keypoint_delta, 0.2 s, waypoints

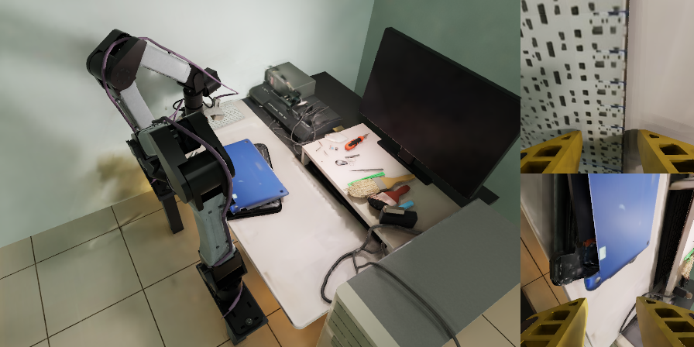R -115 687 581, 67 71 20, 65 -70 30, 38. L -226 771 915, -10 98 14, 52 17 -83, 43. Camera 787, -1 73 68, 100 1 0

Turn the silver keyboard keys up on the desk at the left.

R500500500497503499503496501 L496501507502501496499500504
